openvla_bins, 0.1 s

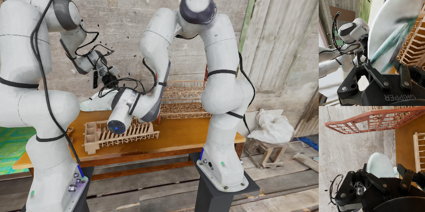R -161 -42 848, -1 -36 93, -12 93 36, 88. L -237 -61 826, 54 67 -51, -30 72 63, 67. Camera 535, 0 -92 -40

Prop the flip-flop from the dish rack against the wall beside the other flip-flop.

134 131 121 129 128 127 254 128 127 135 137 136 131 77
